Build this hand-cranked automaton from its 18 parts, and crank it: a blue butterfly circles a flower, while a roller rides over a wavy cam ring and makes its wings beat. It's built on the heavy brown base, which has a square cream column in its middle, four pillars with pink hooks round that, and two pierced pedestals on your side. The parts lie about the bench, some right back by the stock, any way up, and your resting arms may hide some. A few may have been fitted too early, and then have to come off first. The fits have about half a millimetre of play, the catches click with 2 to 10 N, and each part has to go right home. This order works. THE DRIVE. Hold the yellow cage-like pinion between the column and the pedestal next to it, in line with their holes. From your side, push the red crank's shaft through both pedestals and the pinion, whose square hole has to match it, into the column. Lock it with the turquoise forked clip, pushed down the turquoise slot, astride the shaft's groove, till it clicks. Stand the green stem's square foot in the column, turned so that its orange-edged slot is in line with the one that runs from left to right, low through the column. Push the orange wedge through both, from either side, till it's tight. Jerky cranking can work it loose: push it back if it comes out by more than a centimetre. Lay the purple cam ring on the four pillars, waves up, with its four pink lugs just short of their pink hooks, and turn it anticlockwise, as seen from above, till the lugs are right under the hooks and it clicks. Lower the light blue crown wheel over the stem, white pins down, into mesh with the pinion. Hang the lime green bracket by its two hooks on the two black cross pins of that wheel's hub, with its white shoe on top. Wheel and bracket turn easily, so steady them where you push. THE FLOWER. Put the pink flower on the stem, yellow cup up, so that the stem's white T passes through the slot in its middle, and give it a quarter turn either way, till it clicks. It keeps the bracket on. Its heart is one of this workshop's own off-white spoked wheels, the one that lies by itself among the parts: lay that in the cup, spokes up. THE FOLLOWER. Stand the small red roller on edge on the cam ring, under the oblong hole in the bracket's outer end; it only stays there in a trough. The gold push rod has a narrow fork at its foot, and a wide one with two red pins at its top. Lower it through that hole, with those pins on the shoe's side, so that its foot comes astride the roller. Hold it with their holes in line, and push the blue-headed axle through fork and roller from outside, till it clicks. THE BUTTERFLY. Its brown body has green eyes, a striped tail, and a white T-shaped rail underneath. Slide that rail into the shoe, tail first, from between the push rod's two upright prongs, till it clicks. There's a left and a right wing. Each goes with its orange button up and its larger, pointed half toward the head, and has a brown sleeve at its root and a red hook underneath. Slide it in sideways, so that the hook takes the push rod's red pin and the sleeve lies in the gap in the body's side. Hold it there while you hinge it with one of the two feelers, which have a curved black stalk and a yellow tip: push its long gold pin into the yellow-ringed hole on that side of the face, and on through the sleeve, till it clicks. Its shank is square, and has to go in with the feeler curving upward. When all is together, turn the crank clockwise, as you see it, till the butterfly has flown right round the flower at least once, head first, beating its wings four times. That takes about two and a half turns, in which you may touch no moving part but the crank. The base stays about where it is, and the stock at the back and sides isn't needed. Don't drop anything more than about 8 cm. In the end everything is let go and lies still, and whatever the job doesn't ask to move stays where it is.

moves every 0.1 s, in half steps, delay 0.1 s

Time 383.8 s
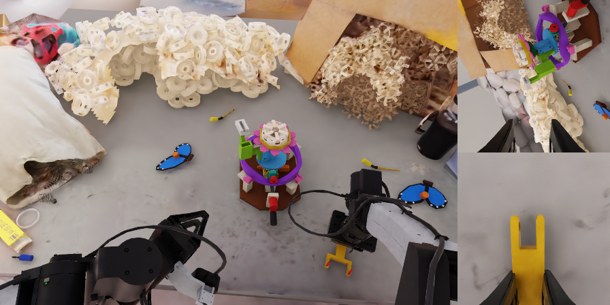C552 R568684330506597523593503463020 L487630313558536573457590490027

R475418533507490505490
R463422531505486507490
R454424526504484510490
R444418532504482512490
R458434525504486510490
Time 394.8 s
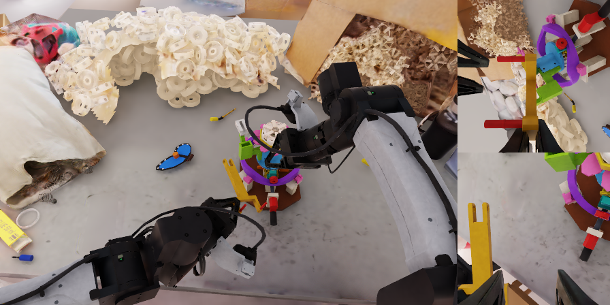C552 R522628345443578525581548534039 L500635326557537573461591485009

R554504542547480516500 L470512489463502488492
R548498534547482514500 L481520485464504490492
R554496532551484512500 L485520484462504488492
R555500525552484509500 L487516482459502487492
R548496520548486508500 L489510486463502488492
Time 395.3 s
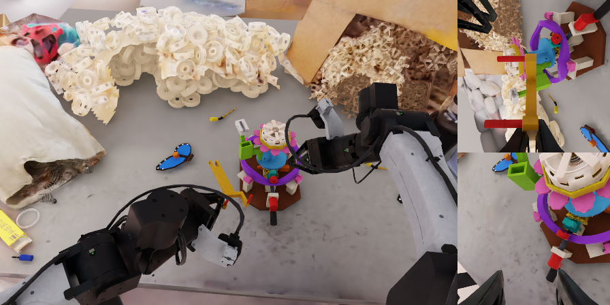C552 R535634350437568538576545547039 L495633326560543568470590468009

R554496517552486506500 L493506485461500484492
R557498513556486505500 L495506485457500483492
R546494509547488504500 L495508485461500486492
R553494503551490500500 L498504486459500485492
R555492501554488497500 L502506488457500485492
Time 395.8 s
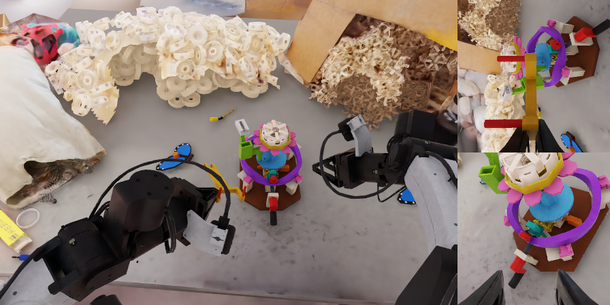C552 R549639351436557551575535556039 L493628325564546562483586453009

R538492496546488498500 L504512489462500488492
R547492492550492496500 L507504491459500485492
R548494486554492493500 L507500493455498483492
R557498474559492488500 L508488501452496478492
R566498471560496486500 L515486504449496476492
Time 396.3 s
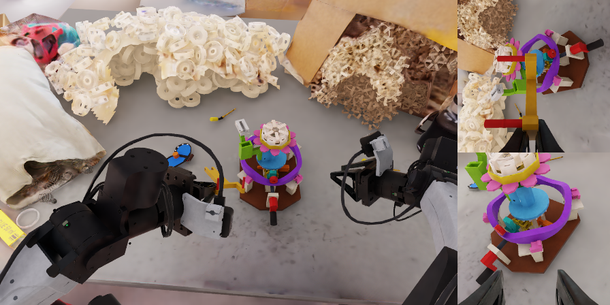C552 R561644347438545564577518561039 L494623328566551555494577436009

R537490482549492488500 L517490505447496474492
R511480494537490492500 L520490509445496475492
R494472503525488494500 L521486517445496475492
R490474502518490497500 L522482521447496472492
R490480500512492500500 L523486531447496472492
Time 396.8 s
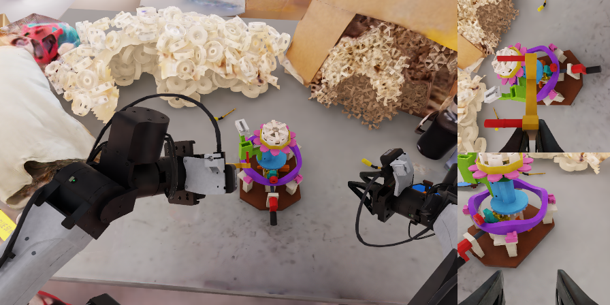C552 R567645345441538571578502563039 L497617335571554546510557418009

R490482500511492502500 L524490535445496473492
R492486499507494503500 L526492544444496471492
R494490499 L527492552444496471492
R498494500 L526500559446496470492
L524504561449496472492
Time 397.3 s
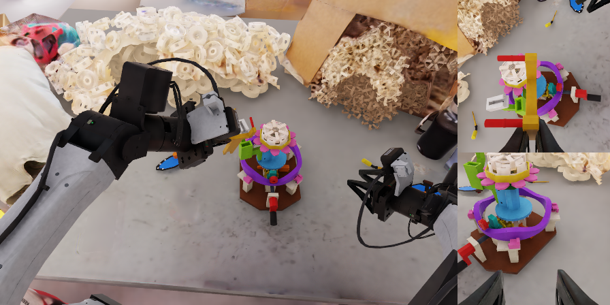C552 R566643344438534571576500566039 L501611350576552538524531408009

L519510543458498477492
L520514545462500478492
L518514546464500480492
L519514552468500481492
L514516534473502486492
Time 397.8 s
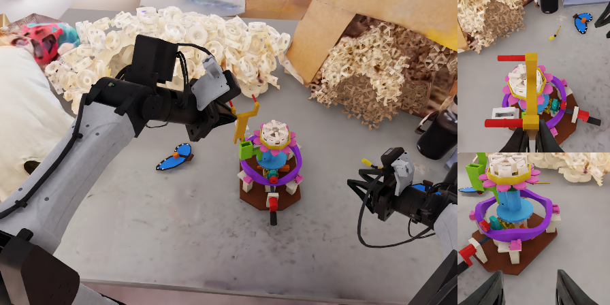C552 R566643344438534571575500566039 L504612363580550533532510406009

L512518522478504488492
L511516518482504489492
L509516519484504490492
L509520519484504490492
L507520515487504492492
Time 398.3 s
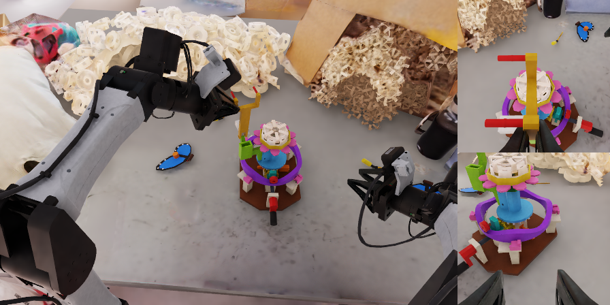C552 R566643344438534571575500566039 L505614369582549530533502406009

L506516509488504492492
L505518505491504493492
L505520503491504493492
L504526501491504495492
L504532499491504495492
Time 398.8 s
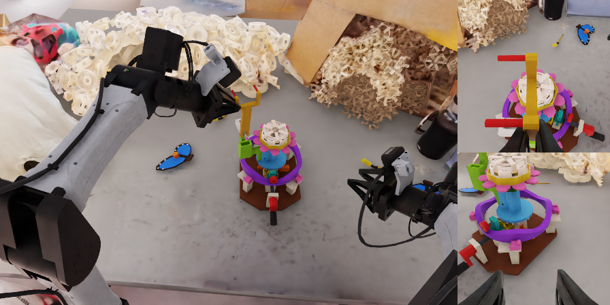C552 R566643344438534571575500566039 L506614371583548530534501406009

L502534498489504496492
L501534496489504498492
L501528496489504498492
L501528494489504498492
L501528494489504498492
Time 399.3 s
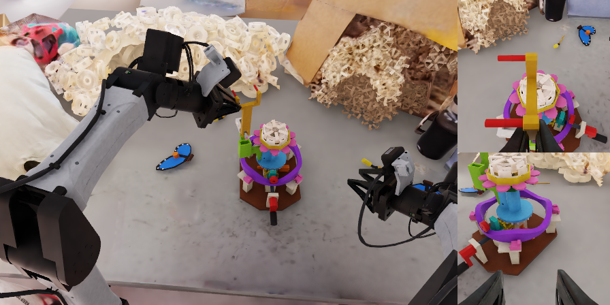C552 R566643344438534571575500566039 L506615371583547530534501406009

L501528494489504498492
L501524494489504498492
L501516496491504497492
L502510498494502499492
L501504496
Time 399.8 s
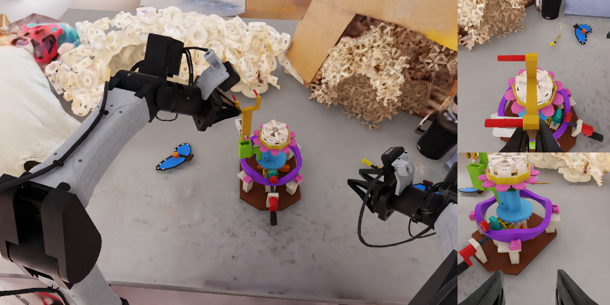C552 R566643344438534571575500566039 L506618371584547527532497405009

L499502496
L499502496
hold
hold
hold
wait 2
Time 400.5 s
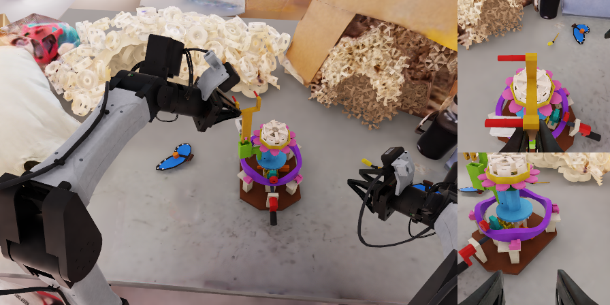C552 R566643344438534571575501566039 L506618371584548526532496405009

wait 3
L500500502502502500492
hold
L499500504
L499502504502504500492
L499502506
L499502506502506500492
L499498506504506499492
L501492506504506499492
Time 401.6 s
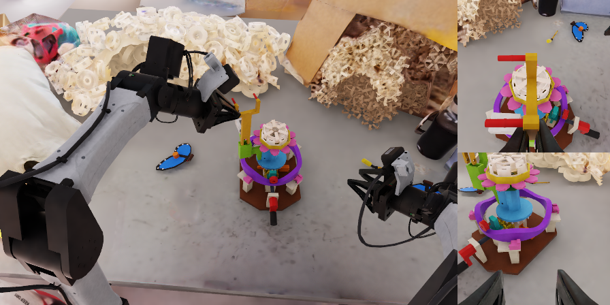C552 R566643344438534571575501566039 L506620371584549524531494405009

L501488506506506499492
L501488506506506499492
L499492504506506499492
L499496504506506499492
L501498504506504497492
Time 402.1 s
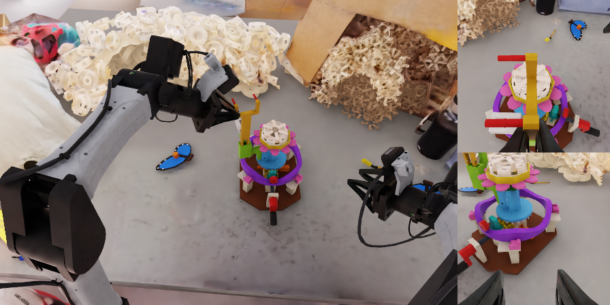C552 R566643344438534571575501566039 L505621371584549523529494405009

L501500504506504499492
L501500504504504499492
L501500504
L501500504
L501500504
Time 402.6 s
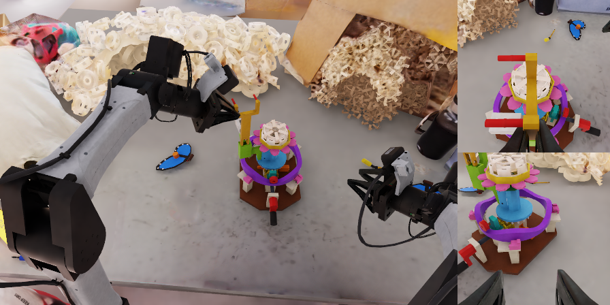C552 R566643344438534571575501566039 L505621371585548522528495404009

L501500504
L501500504
L501500504
L501500504
L501500504
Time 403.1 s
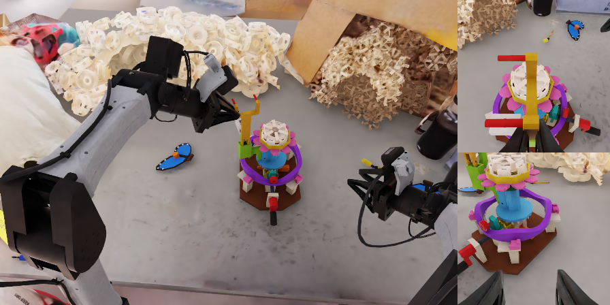C552 R566643344438534571575501566039 L505621371585548521527495404009

L501500504
hold
hold
L500494500
L500494500
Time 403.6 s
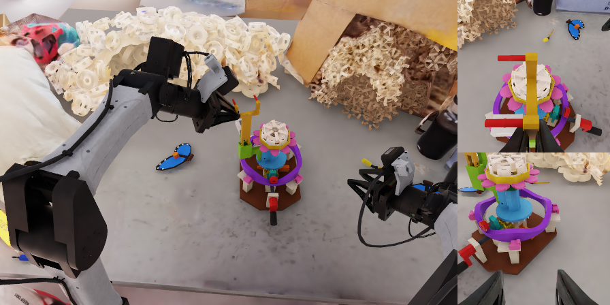C552 R566643344438534571575500566039 L506621372585548521527495404009

L500494500
L500494500
L500494500
L500494500
L500494498
L500496498
L500496498
L500496498
L500496498
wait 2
L501494496
L503492493
L505490493
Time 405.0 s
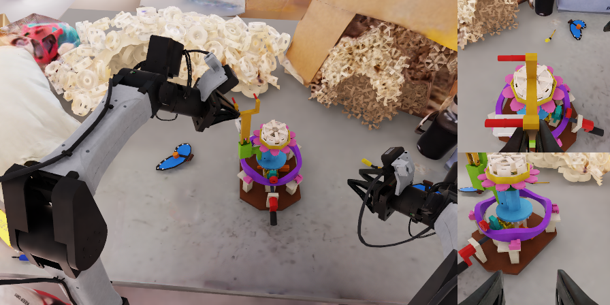C552 R566643344438534571575500566039 L506621372585548522527496404009

L505490493
L501492496
L501498496
L501502496
L501506496
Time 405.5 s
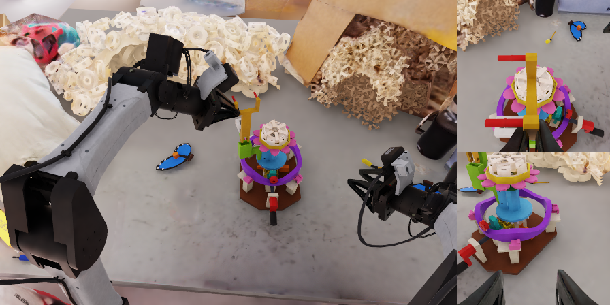C552 R566643344438534571575500566039 L506620372585548523527497404009

L501506496
L501506496
L501506496
L501506496
L501504496
L501502496
L501496496
L500496498
L500496498
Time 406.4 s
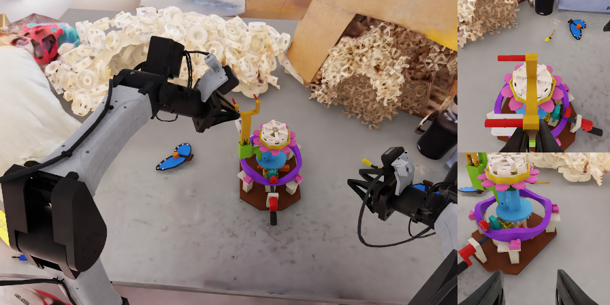C552 R566643344438534571575500566039 L506621372585548522528496404009

hold
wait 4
L500504500
L500504500
L500504500
L500504500
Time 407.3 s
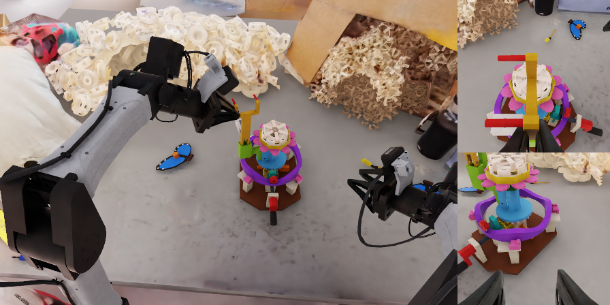C552 R566643344438534571575500566039 L506621372585548523528496404009

L500506500
L500510500
L500512500
L500514500
L500514498
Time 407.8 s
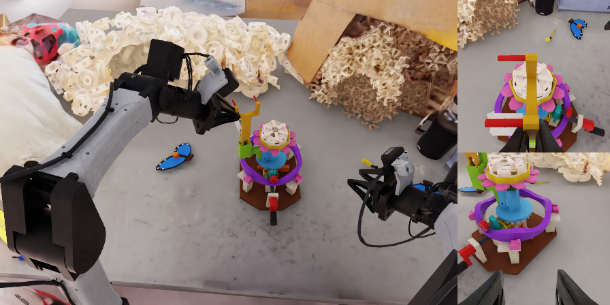C552 R566643344438534571575500566039 L506623372585548523528496404009

L500508498
hold
hold
hold
L498504500498500500509
L498510500
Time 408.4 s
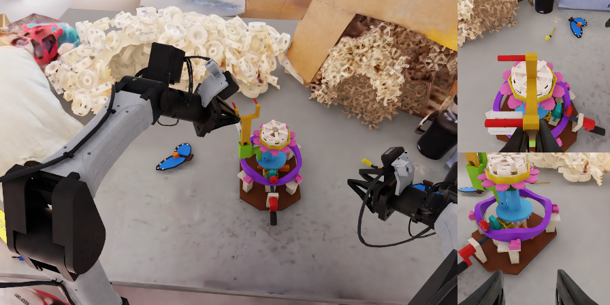C552 R566643344438534571575500566039 L506624372585548523528496404009

L498516500
L500520500
L500520500
L500520500500500500500
L498520500
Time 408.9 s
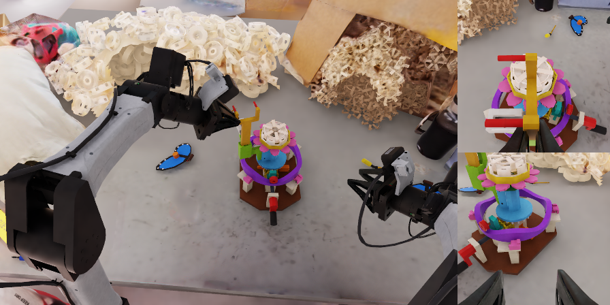C552 R566643344438534571575500566039 L506627372585548522528496404009

L500518500
L500518500
L500518500502500500500
L500518500
L500518502
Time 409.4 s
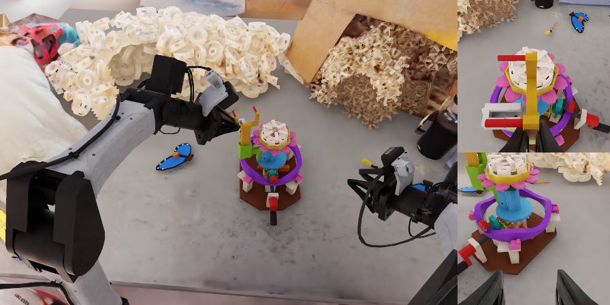C552 R566643344438534571575500566039 L506631371585548523527496404009

L500518502
L500518502
L500518502
L500518502
L500514502
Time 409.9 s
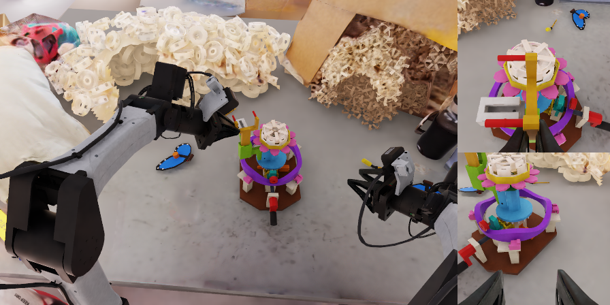C552 R566643344438534571575500566039 L506634371585548523527497404009

L500508502
L500504502
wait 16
L502502498502498500500
L503502495502494500500
L503502491500490500500
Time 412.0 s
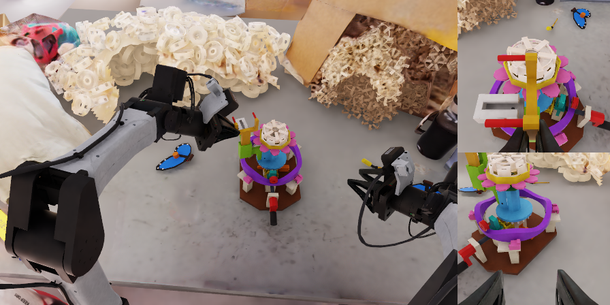C552 R566643344438534571575500566039 L506636371585548523528497404009

L504492489502488500500
L502480489504488499500
L504480489504488499500
L502480489502486498500
L502480489502486498500
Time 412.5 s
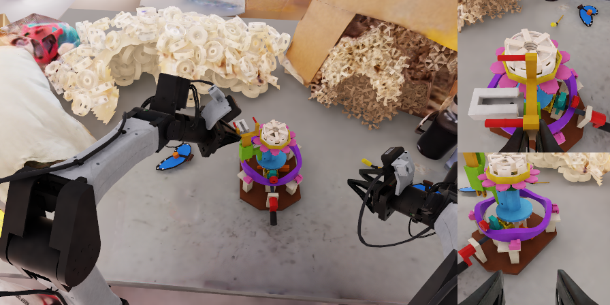C552 R566643344438534571575500566039 L507638370583549528534497406009

L504480489502486498500
L504480489504484497500
L504480489504484497500
L504480487504484497500
L504480489502484498500
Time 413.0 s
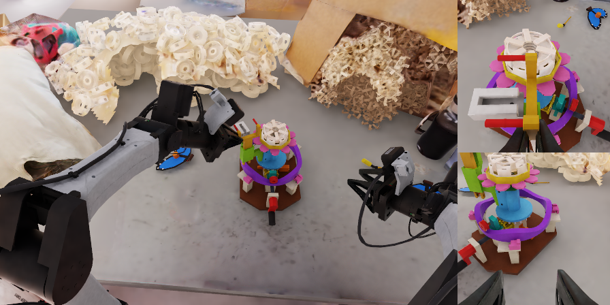C552 R566643344438534571575500566039 L508638368580549535542497409009

L504482489504484497500
L504482489504484497500
L504480489504482497500
L505480491502482498500
L505480491502482498500
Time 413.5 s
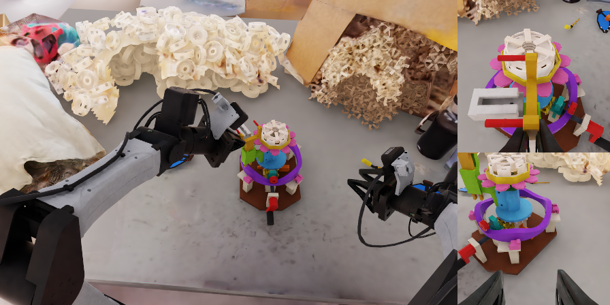C552 R566643344438534571575500566039 L509637366576549542550497413009

L505482491503482495500
L504482489503482495500
L504482489503482495500
L505482491504482497500
L505482491504480497500
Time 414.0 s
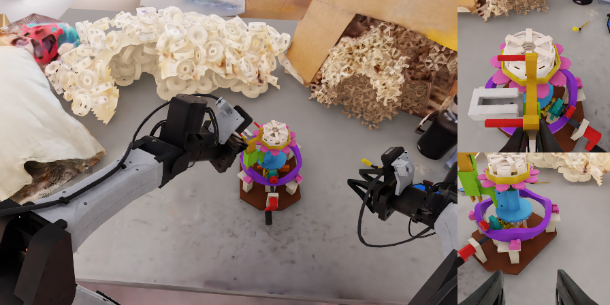C552 R566643344438534571575500566039 L510637364572549549558498418009

L507482491503480495500
L507482491501480496500
L505482491501480496500
L507482491501478496500
L504482489503478495500
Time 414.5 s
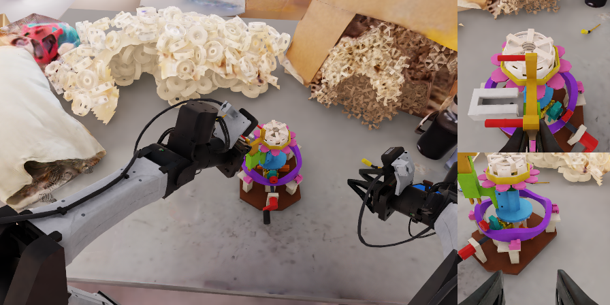C552 R566643344438534571575500566039 L512637362566550556566498425009

L507482491503478495500
L507482491503478495500
L507482491503476495500
L507482491503476495500
L507482491503476495500
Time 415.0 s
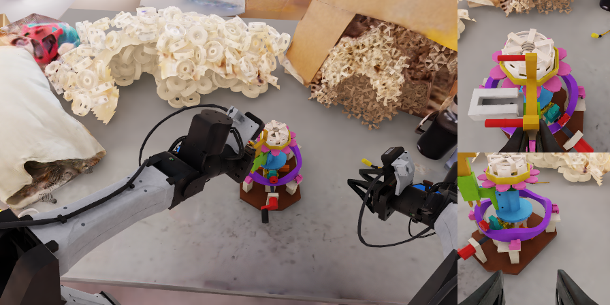C552 R566643344438534571575500566039 L514637360558550564575499433009

L505482491503476493500
L505482493503476493500
L505482493503476493500
L505482495503478495500
L507484495503478495500
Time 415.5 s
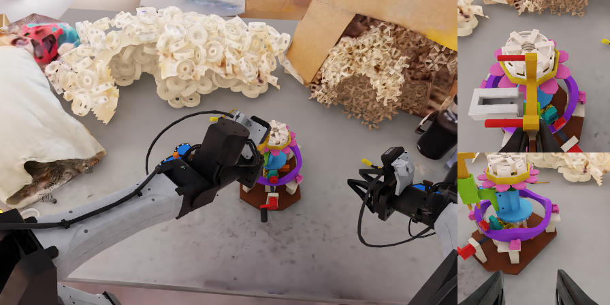C552 R566643344438534571575500566039 L516637359550549571582499443009

L508484497501478496500
L510486498501478496500
L510484498501478496500
L510484498502478498500
L510484500502478498500
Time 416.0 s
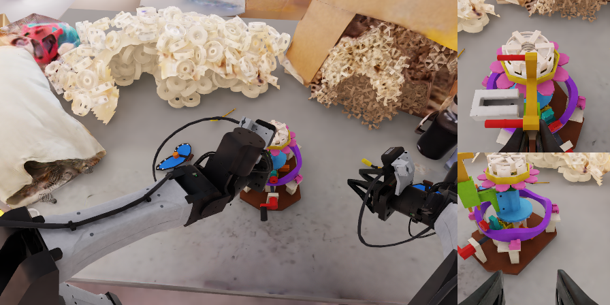C552 R566643344438534571575500566039 L518637357543548576588499452009

L510484500500480498500
L510484500499480496500
L510486498501480496500
L510486498502480498500
L510486500502480498500
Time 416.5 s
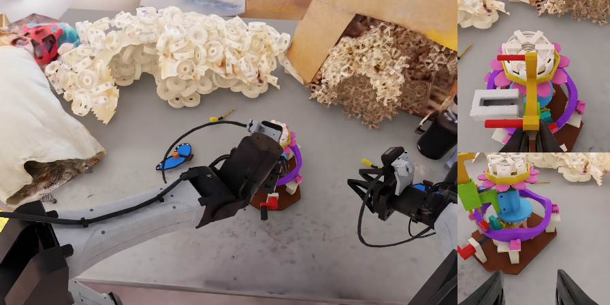C552 R566643344438534571575500566039 L520637356535549580592499461009

L510486500502480498500
L510486500502480498500
L510486500502480498500
L508486501502482498500
L508486501502482498500
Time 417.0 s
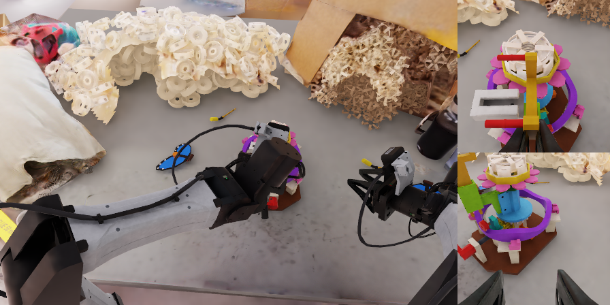C552 R566643344438534571575500566039 L523637356527549583595499469009

L508486501502482498500
L508486501502482498500
L508486501504482497500
L508486501504482497500
L508486501504482497500
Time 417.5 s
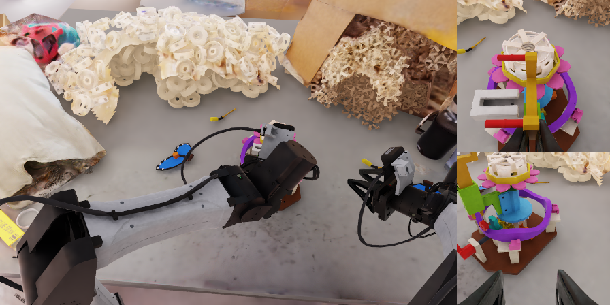C552 R566643344438534571575500566039 L525637356521549585597498477009

L508486501504482499500
L508486501504482499500
L508486501504482499500
L506486501504482497500
L506486501504484497500
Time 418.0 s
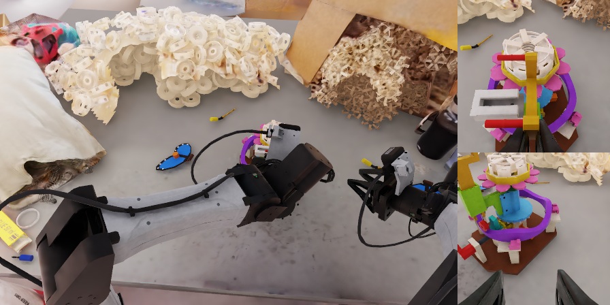C552 R566643344438534571575500566039 L526637355514549586599499485009

L506488501504484497500
L506486501504484499500
L506488501504484499500
L506488501504484499500
L506488501504484499500
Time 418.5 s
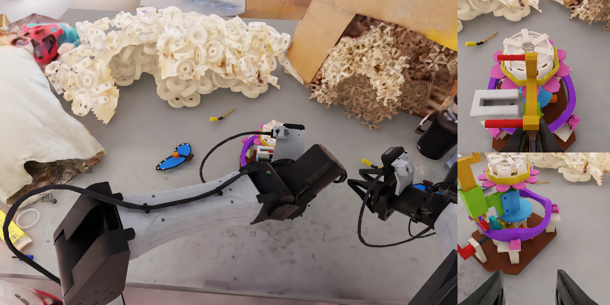C552 R566643344438534571575500566039 L528637355508549587600498491009

L504488501504486499500
L502488500504490499500
L498488500504492499500
L498488500504494501500
L498488500504496501500
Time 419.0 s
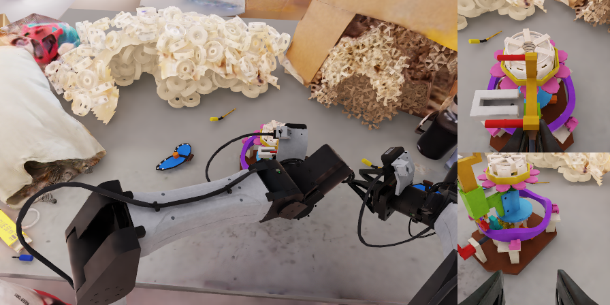C552 R566643344438534571575500566039 L529637355505550587600497495009

L498488500505496503500
L498488500504496501500
L498490502
L496494503
L496496503
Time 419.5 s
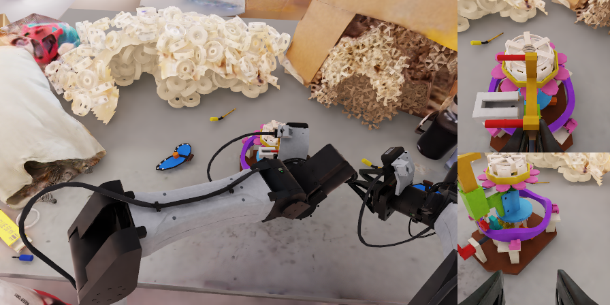C552 R566643344438534571575500566039 L529635355504549587600498496009

L496498503
L496500503
L496500503
L496500503
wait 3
L496504503
L495508505
L495512505500498500500
L496516503
L496518503
L496522503
L496524501
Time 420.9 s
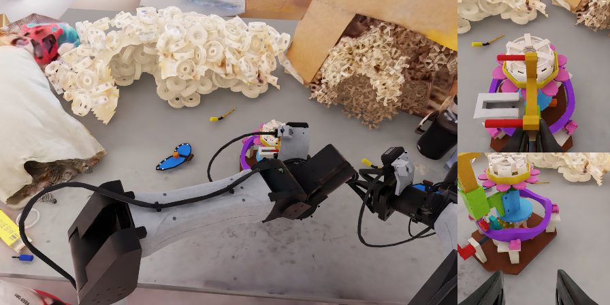C552 R566643344438534571575500566039 L529635355504548588600497497009

L496524501
L496524501
L496524501
L496526501
L498526500
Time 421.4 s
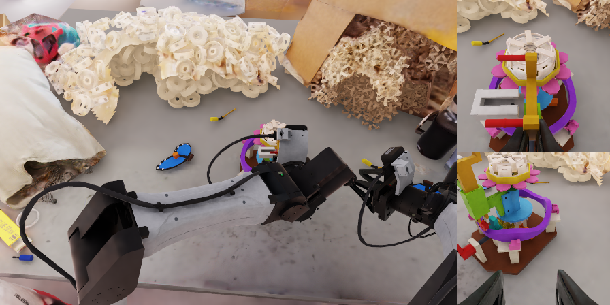C552 R566643344438534571575500566039 L529637355504547588600497497009

L498526500
L498526500
L498528500
L498530500
L498532500
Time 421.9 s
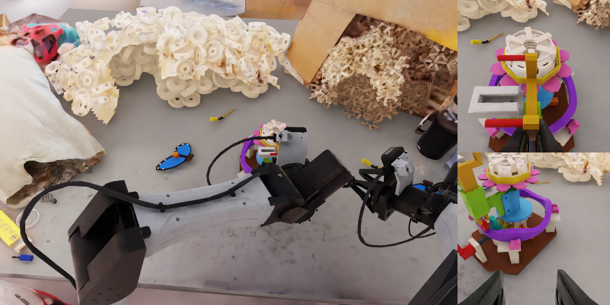C552 R566643344438534571575500566039 L529638355504547588600497497009

L498532500
L498528500
L498526500
L498524500
L498524500
